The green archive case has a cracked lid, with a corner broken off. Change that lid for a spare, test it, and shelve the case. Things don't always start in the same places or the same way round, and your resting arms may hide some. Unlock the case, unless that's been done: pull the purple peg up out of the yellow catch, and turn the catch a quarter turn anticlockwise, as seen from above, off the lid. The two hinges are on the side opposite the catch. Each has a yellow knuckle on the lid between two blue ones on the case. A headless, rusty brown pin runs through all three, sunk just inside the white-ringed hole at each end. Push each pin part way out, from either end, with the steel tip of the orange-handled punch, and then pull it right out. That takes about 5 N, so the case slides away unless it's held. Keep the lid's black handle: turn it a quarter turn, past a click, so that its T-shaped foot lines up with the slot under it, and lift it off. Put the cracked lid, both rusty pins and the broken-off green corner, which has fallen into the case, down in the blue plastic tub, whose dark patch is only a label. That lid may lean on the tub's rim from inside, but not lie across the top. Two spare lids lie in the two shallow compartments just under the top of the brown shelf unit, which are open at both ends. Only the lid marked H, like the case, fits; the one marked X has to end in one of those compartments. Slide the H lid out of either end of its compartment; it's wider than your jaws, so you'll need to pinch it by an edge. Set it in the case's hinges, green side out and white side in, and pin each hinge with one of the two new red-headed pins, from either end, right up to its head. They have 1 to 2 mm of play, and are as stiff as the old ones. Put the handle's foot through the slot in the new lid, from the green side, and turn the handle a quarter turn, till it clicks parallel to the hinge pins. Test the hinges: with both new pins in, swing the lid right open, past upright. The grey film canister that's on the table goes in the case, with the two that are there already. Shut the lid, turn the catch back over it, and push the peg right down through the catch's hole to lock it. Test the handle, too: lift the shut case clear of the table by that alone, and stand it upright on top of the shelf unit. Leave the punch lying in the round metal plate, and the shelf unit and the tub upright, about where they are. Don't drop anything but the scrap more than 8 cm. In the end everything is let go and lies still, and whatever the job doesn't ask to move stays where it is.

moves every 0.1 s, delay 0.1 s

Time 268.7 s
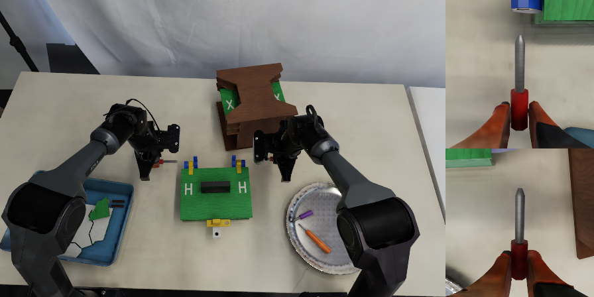C563 R542700344492599515502485599012 L458701342508600502502501400012

R489510499499496500490 L508513499
R490509498499497500490 L507512499
R491509499 L505510498
R490510500 L503508498
R490511500 L503508498
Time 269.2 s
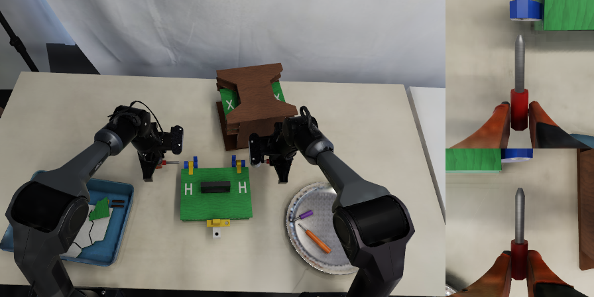C563 R540702344492599513499487599012 L459702342508600502502502400012

R492510500 L503508499
R494507500 L503507499
R496506500 L502506499
R497506500 L501504499
R497506500
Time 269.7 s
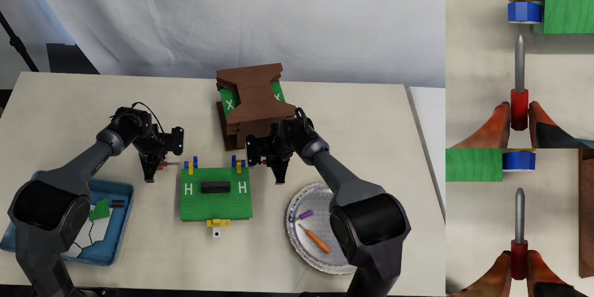C563 R538703344492599513497486599012 L460704341509600501502501400012

R497506499
R497505499
R498503499
R499502498
R499502498
